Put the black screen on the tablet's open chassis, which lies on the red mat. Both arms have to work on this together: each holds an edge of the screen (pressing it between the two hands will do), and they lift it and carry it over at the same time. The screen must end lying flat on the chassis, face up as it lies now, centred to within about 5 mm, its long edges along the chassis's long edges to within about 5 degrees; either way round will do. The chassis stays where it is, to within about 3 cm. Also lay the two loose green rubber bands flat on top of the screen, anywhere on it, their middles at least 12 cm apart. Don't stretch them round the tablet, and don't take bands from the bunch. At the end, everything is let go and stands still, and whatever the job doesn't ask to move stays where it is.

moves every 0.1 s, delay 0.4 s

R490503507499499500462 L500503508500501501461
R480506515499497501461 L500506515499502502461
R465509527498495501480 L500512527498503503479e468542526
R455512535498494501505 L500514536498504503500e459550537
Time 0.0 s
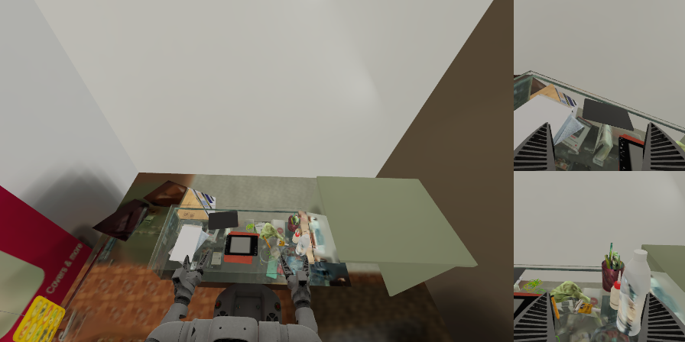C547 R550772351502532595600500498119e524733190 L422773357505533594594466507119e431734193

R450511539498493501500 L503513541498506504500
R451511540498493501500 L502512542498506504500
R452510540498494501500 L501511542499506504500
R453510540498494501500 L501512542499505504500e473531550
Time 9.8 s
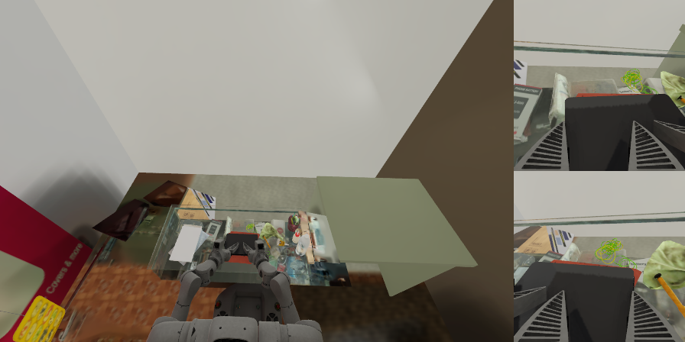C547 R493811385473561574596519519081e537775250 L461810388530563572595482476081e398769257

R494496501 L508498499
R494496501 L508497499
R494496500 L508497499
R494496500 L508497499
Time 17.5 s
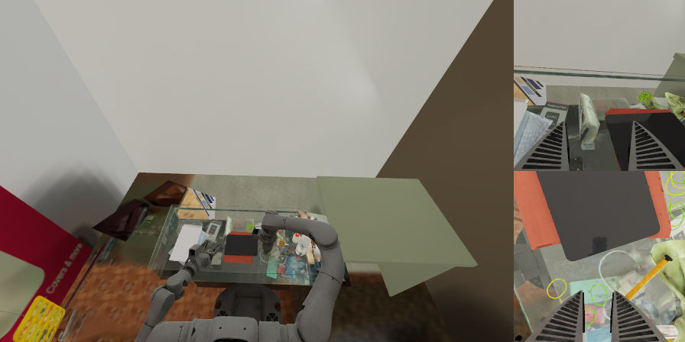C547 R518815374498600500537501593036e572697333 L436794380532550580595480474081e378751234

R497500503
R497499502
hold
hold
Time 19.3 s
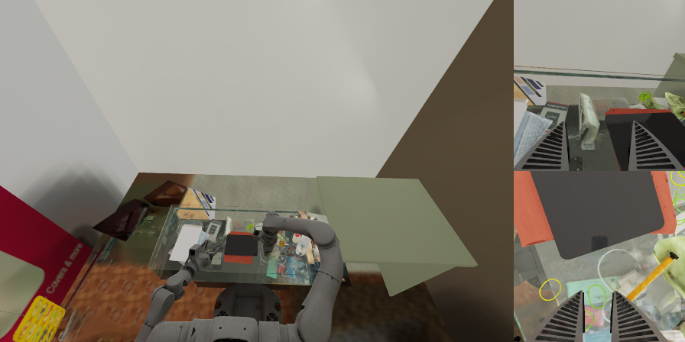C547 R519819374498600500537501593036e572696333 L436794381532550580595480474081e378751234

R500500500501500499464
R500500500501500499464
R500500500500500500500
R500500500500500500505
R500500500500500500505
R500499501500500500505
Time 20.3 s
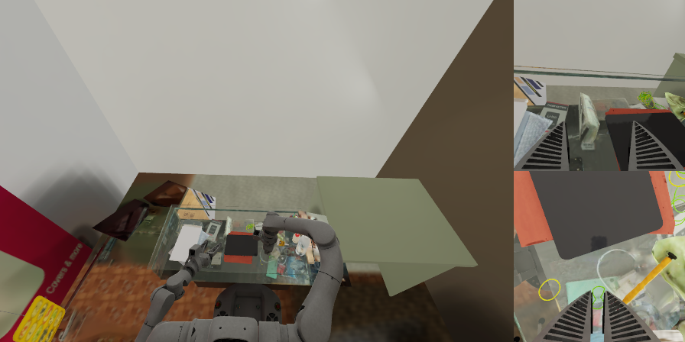C547 R519819375498600500537501593015e572695333 L436794381532550580595480474081e378751234

hold
R500501501500500500494e498493501
R500501501500500500494e497492501
R500500500
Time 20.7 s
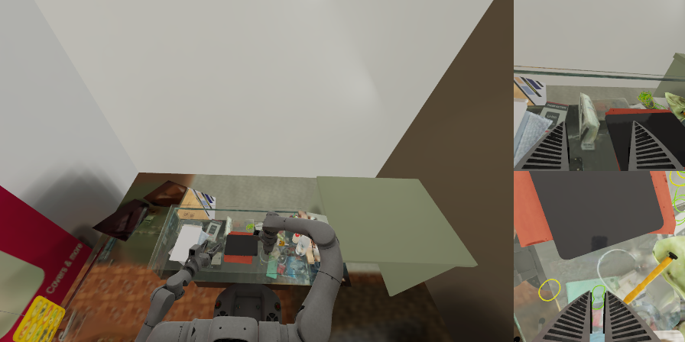C547 R519819374498600500537501593016e572696333 L436794381532550580595480474081e378751234

R500500500
hold
hold
hold
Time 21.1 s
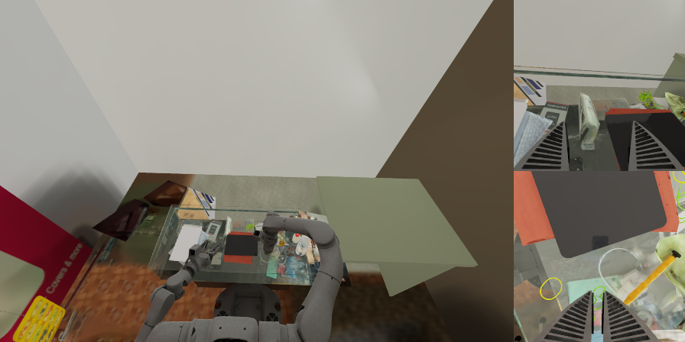C547 R519819374498600500537501593012e571695333 L436794381532550580595480474081e378751234

hold
hold
hold
hold
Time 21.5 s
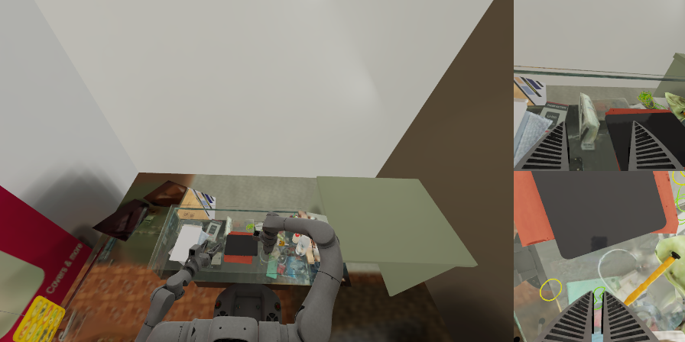C547 R519819374498600500536501593011e571694333 L436794381532550580595480474081e378751234

R501501500
Re497494501
R501501500499500500491e496493502
R501501500500500499491
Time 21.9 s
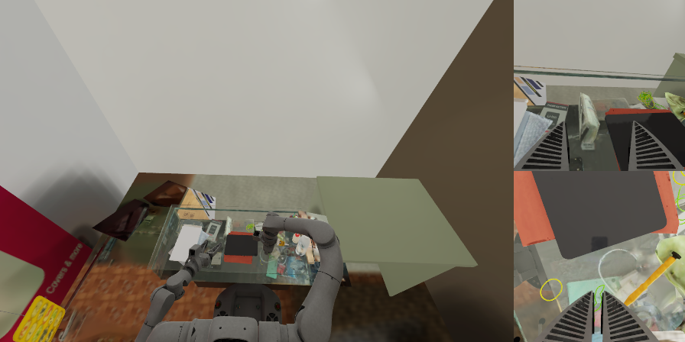C547 R519819374498600500537501593010e571694333 L436794381532550580595480474081e378751234

R500500500500500500504
R500500500500500500505
R500500500500500500505
hold
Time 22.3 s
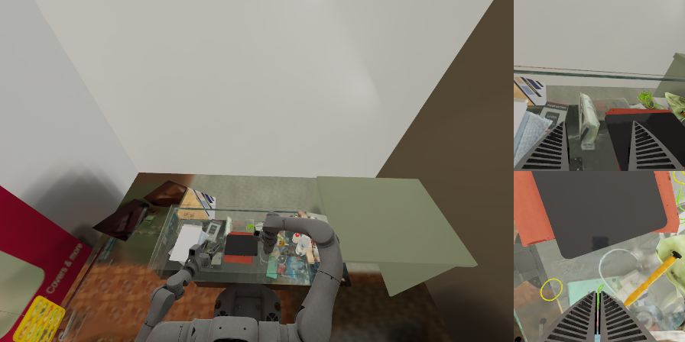C547 R519819374497600500537501593003e571692334 L436794381532550580595480474081e378751234

hold
R500495500
R500491500
R500487500500500500534
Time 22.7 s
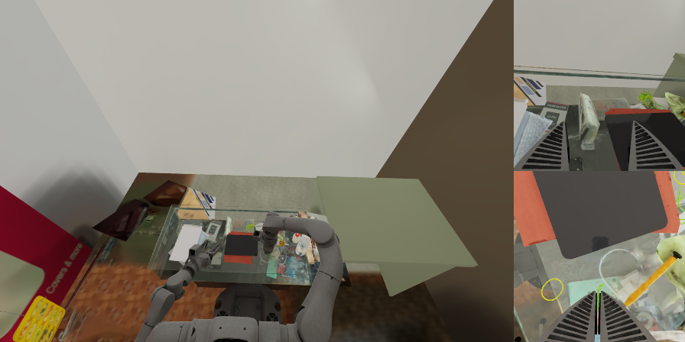C547 R519819373497600500537501593003e571692333 L436794381532550580595480474081e378751234

R499484500500500500534
R499488500500500500518
R499494500
R499497499
R499498500
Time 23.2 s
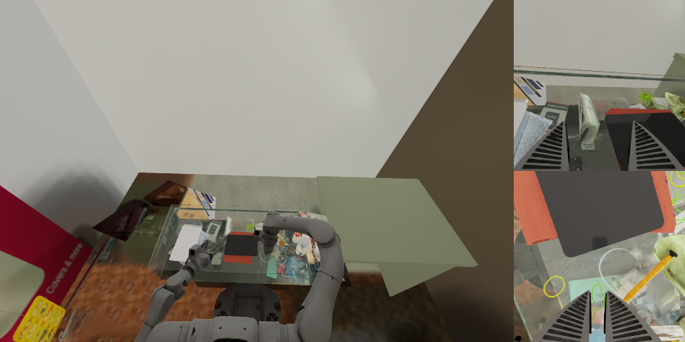C547 R519816373497600500536501593026e571691333 L436794381532550580595480474081e378751234

R499498500
R499498500
R499498500
hold
hold
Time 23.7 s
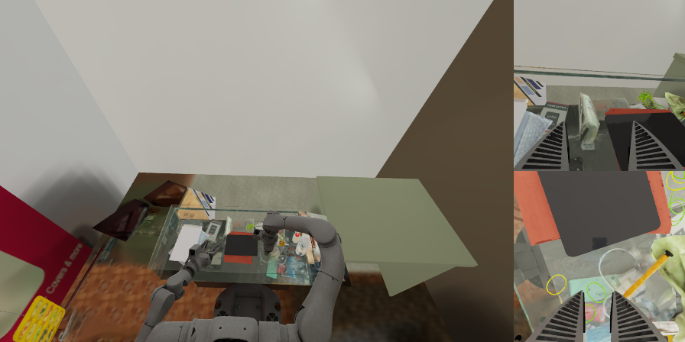C547 R519815373497600500536501593035e572689333 L436794381532550580595480474081e378751234

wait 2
R500506498
R500512497
R499512498
R499510499
R500507501
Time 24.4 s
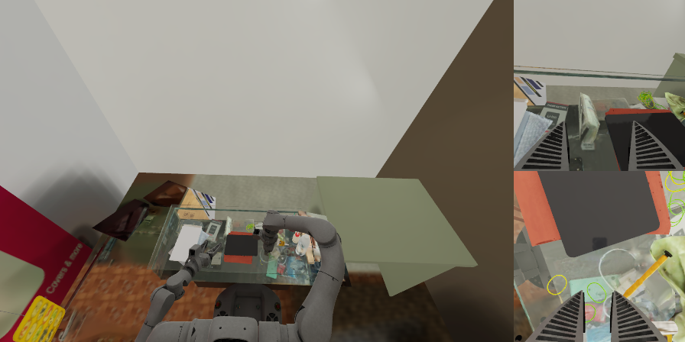C547 R519814373497600500537501593035e572690333 L436794381532550580595480474081e378751234

R500505501
R501504501
R501503501
R501503501
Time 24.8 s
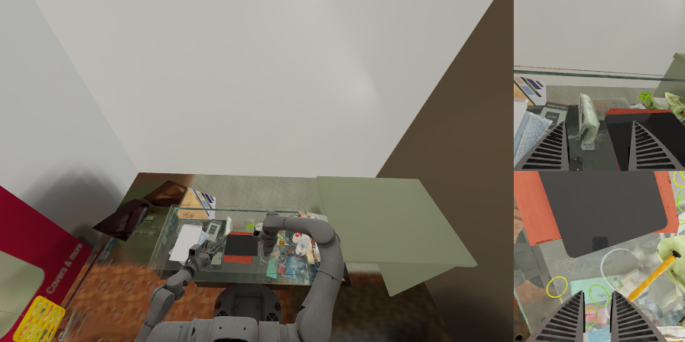C547 R519817373497600499537501593035e571691333 L436794381532550580595480474081e378751234

R501503501
R501502501
hold
hold
R500501501
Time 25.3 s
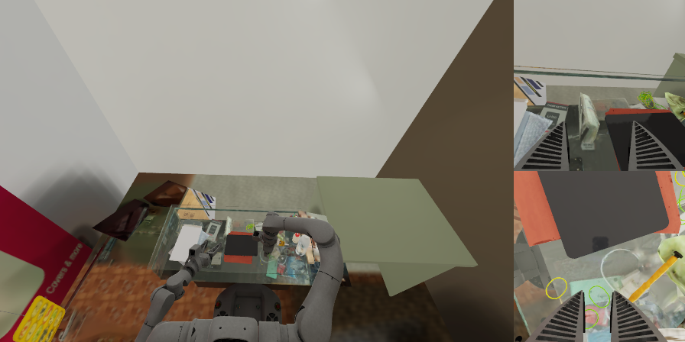C547 R518818373497600500537501593035e571692333 L436794381532550580595480474081e378751234

R500502501
R500502501
hold
hold
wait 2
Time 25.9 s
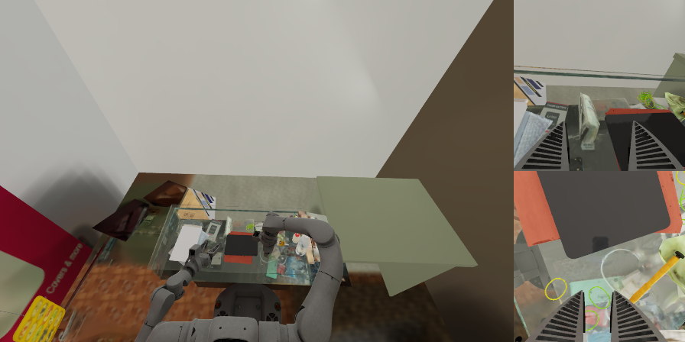C547 R518819372497600499537502593035e571692333 L436794381532550580595480474081e378751234

hold
R500501500
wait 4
R500501500500500500465
R500501500500500500465
R500500499500500500485
hold
hold
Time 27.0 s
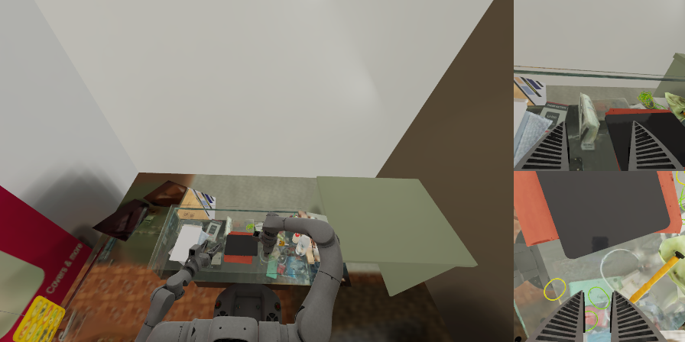C547 R519819373497600500537501593025e571692333 L436794381532550580595480474081e378751234

hold
hold
hold
hold
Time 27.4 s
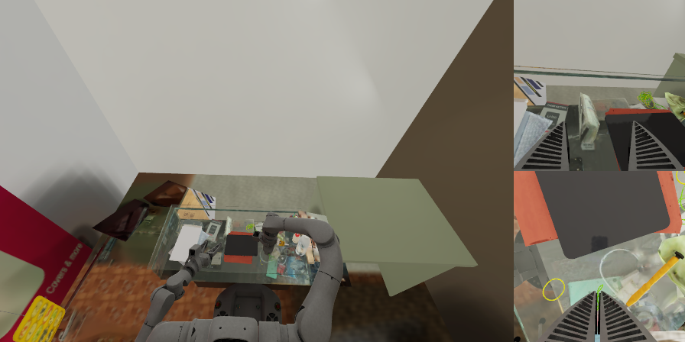C547 R519819373498600500536501593002e571692333 L436794381532550580595480474081e378751234

hold
R500491499
R500483499
R492478502500507500499
R483476503500513500499
R481485505500516499499
R481494504500517499499e479497508
R479500503500517499499e478496507
R477499508501516499499
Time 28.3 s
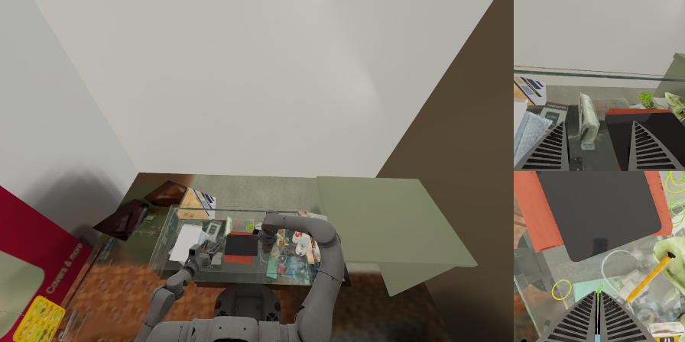C547 R516813373497600500543501590002e570690334 L436794381532550580595480474081e378751234

R477500508501516499499
R478501506501517500499
R477504505501517500499
R477505506501517500499
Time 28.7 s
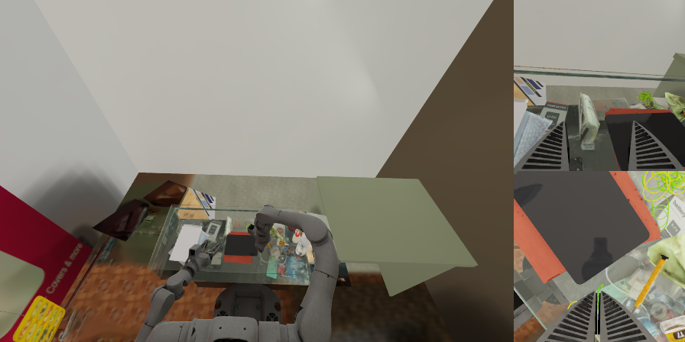C547 R508810374498600500564501577002e563689336 L436794381532550580595480474081e378751234

R484510505500511500499
R491515503500506500499
R496514499
R498510498
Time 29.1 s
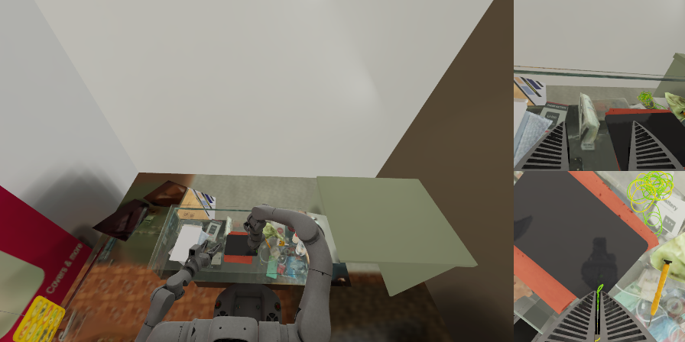C547 R499810376498600501581501559002e557689338 L436794381532550580595480474081e378751234

R500505499
R500502500
hold
hold
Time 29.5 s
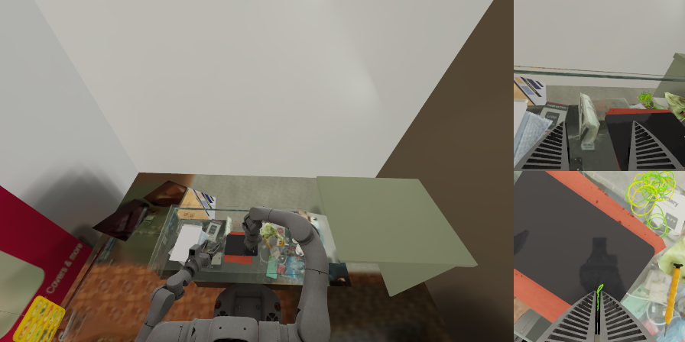C547 R496814377498600501586501552002e553692339 L436794381532550580595480474081e378751234

hold
R500501501500500499539
R500501501500500500539
R500500499500500500527
R501500498500500500505
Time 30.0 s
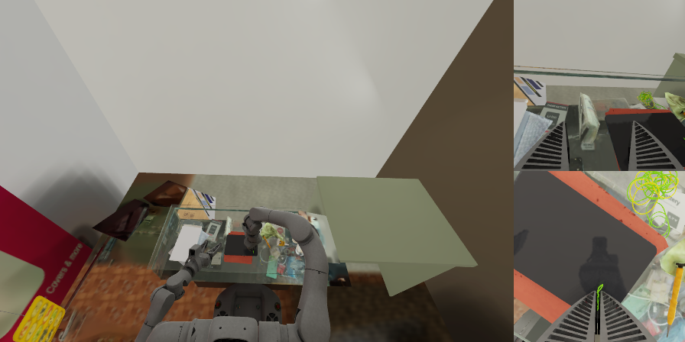C547 R496815377498600501586501552002e553693339 L436794381532550580595480474081e378751234

hold
hold
hold
R503491500
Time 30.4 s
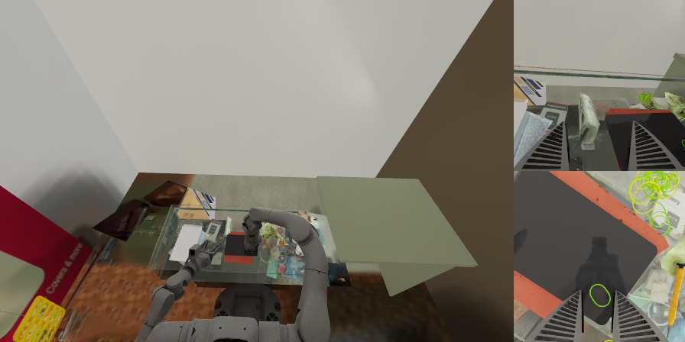C547 R496815376498600501586501552039e553693339 L436794381532550580595480474081e378751234

R506484499
R523486492
R539492486
R547496487
R546497487
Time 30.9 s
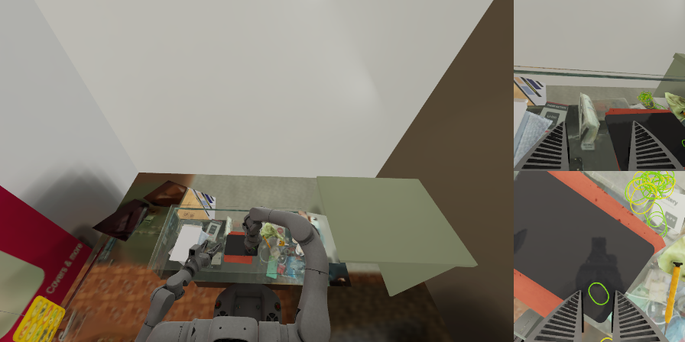C547 R496813377498600502586500551039e555691339 L436794381532550580595480474081e378751234

R544501485e545504481
R543503485e543509478
R528510489500500500500
R512516493
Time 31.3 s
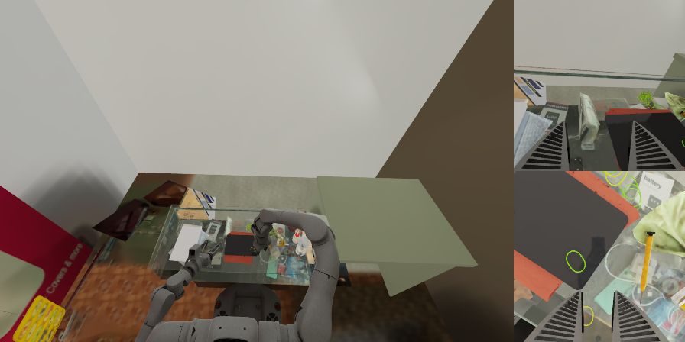C547 R511811371499600501586500552039e568687334 L436794381532550580595480474081e378751234

R503512496
R500506497
R499502499
hold
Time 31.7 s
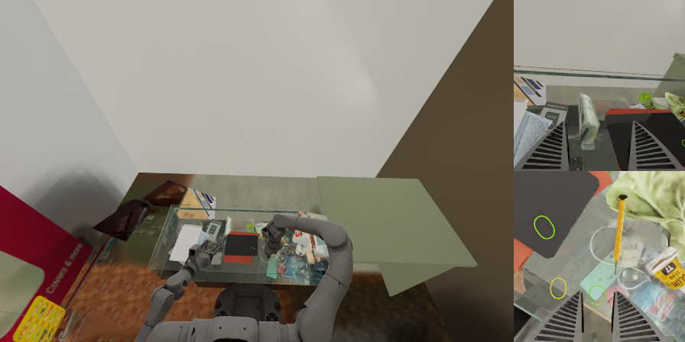C547 R525813367499600502586500552039e580689328 L436794381532550580595480474081e378751234

hold
hold
hold
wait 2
R499504498499499501500
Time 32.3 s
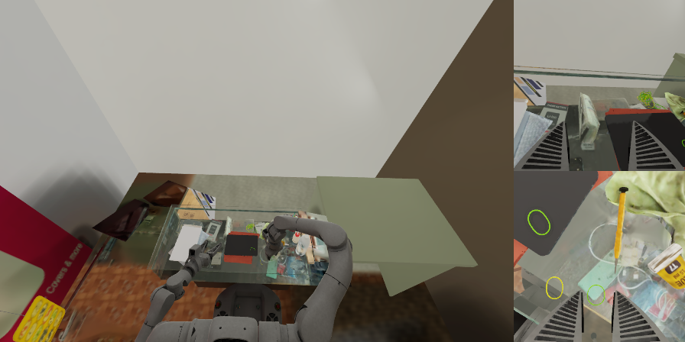C547 R525815366499600502586500552039e581690328 L436794381532550580595480474081e378751234

R499509496
R500509496
R500507498
R500504499
R500503500
hold
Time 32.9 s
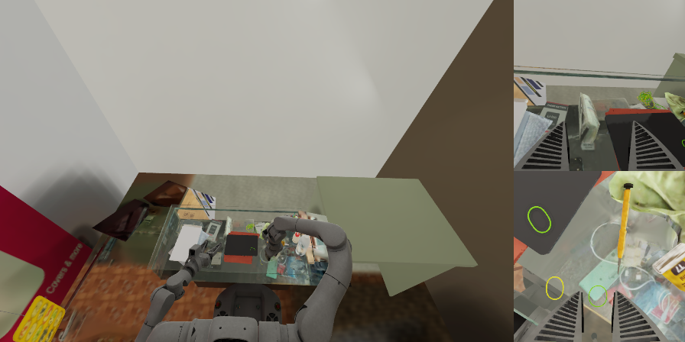C547 R525817365498600501585501552039e581691328 L436794381532550580595480474081e378751234

hold
hold
hold
R500500500500500500461
